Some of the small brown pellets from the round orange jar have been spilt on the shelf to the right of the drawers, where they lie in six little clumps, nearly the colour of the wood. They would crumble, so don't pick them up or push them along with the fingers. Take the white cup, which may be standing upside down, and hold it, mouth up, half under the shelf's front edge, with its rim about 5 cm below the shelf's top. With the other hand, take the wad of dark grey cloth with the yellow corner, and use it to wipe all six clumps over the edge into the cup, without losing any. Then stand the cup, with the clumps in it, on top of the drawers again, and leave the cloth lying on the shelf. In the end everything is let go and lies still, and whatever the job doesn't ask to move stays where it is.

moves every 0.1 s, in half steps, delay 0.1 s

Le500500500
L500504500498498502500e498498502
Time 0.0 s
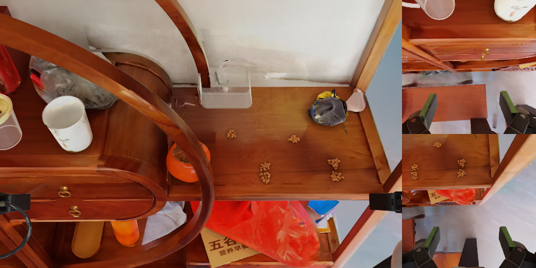C554 R588674335499588547600503498086e572630186 L409674336500588548600499502086e426630186

L498508500498494504500e494496504
L498512502496492506500e490494505
L498512504496490506500e483492507
L496514506495486508500e481488511
L495514508497486512500e481488511
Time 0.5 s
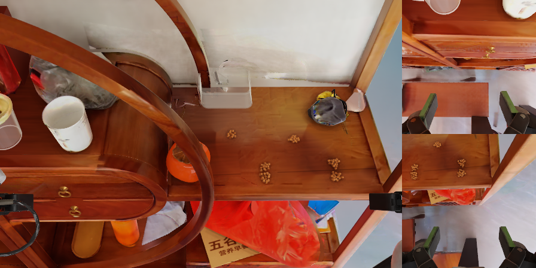C554 R588674335499588547600503498086e572630186 L408676336493589545600503509086e425629187

L497514508497484514500e479488513
L497516510499482514500e479486515
L497514512501482514500e477486516
L497512514503482516500e475486516
L499508516507482517500e475486518
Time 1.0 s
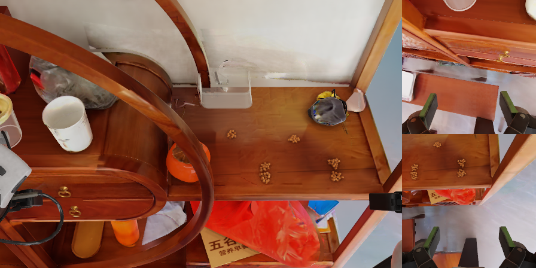C554 R588674335499588547600503498086e572630186 L407680338475587542596516524086e419626191

L503506520511482517500e475484518
L504502522515484519500e476486520
L506500525517486519500e476484522
L512498527519488517500e476484524
L516494529523490516500e478484525
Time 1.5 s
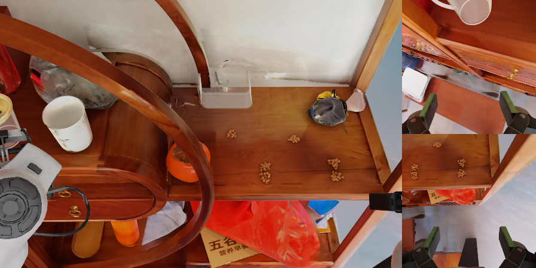C554 R588674335499588547600503498086e572630186 L408680343456577546588527540086e414622196

L524492532527492514500e480484527
L528490532529494512500e482484527
L532488532529498510500e482484527
L538486533529500508500e484484527
L542486531530502506500e486486527
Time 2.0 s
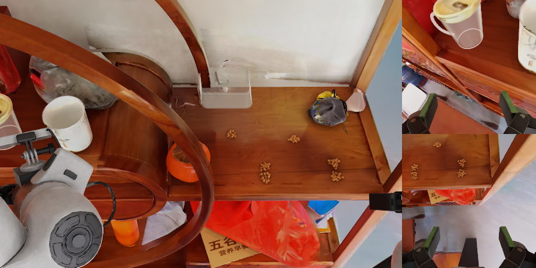C554 R588674335499588547600503498086e572630186 L415677351445558561583525551086e409618202

L546486529530506504500e488486527
L548486525530508502500e488488523
L549488521528508500500e490490521
L549490520526510498500e494488522
L549490518522510498500e494490522
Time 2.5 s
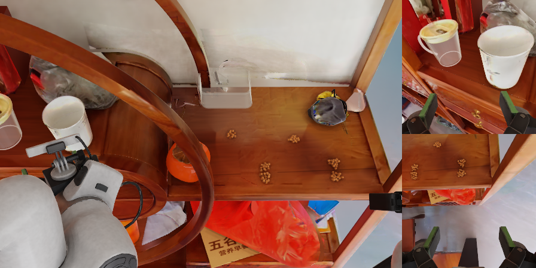C554 R588674335499588547600503498086e572630186 L427673358449538577585512551086e405615207

L547492515520512497500e495492518
L541494511518510497500e497492518
L535496509514508497500e497494514
L530496506510508497500e497496510
L522496506508506497500e499496508
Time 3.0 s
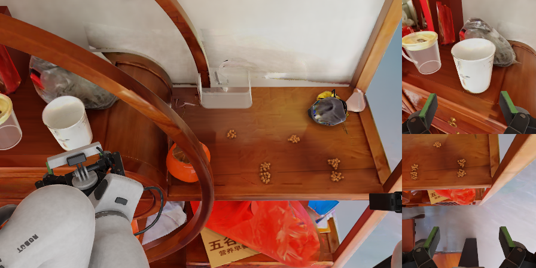C554 R588674335499588547600503498086e572630186 L438671361457527586590502544086e404614211

L512498503506504498500e500498504
L504502502e502498504
hold
hold
hold
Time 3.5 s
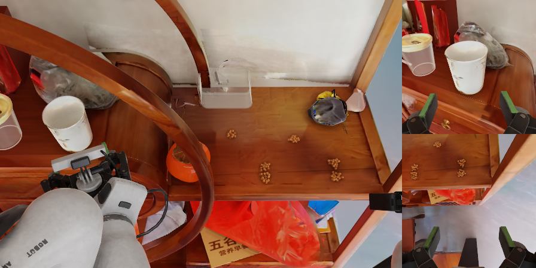C554 R588674335499588547600503498086e572629187 L440671361460524588591500541086e405613213

hold
R479510549500510502500 L486504531506500502500
R459520595498520506500 L470508560512500505500
R447530627496522506500 L467518576508500505500
R453524623498522506500 L475518568504500502500
R464522612500526506500 L478510559
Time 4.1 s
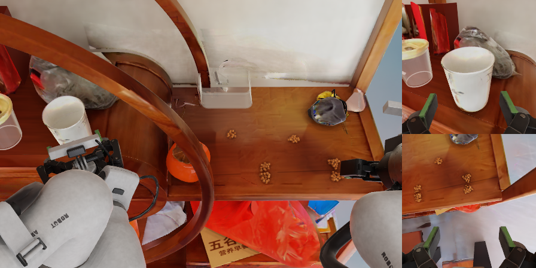C554 R580679354501589545599506485086e571615206 L435673373458518589591501542086e410608222

R468530612498528506500 L476514554
R484538615495532508500 L485512539
R492538612495534508500 L492504526
R504542609497536508500 L497500508
R508546607497538508500 L498500504
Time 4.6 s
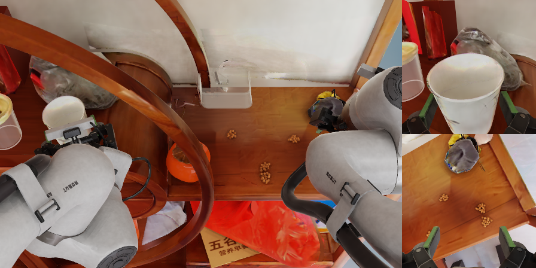C554 R575688382507591541589513457086e569604240 L430676383458517589591500542086e414604233

R516552607495542508500 L500500502500502498465
R518552610495542510500 L502500502500502498465
R518552610495542510500 L500500502500500500468
R520550610495542510500 L498500502500500500476
R511526565498524504500 L498500502500500500476
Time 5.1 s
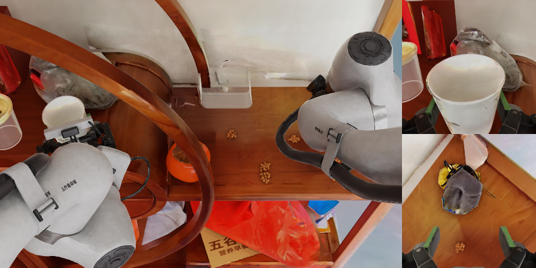C554 R579703410513593534564519425086e575607272 L430676383459517590591500542075e414604233

R503504520 L500500500500500500476
R499490488
R499498492
R498506502
hold
